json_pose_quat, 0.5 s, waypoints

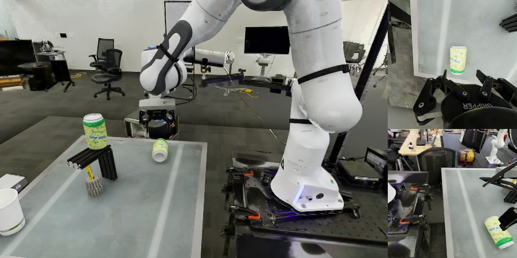R 526 -208 121, 0 -1 -100, 98 21 0, 88. Camera 287 593 573, 9 -88 -47, -99 -11 1
{"arm": {"position": [0.526, -0.208, 0.121], "rotation": [0.004, 0.630, 0.777, -0.004], "gripper": 0.088}}

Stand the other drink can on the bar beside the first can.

{"arm": {"position": [0.523, -0.208, 0.030], "rotation": [0.002, 0.633, 0.775, -0.001]}}
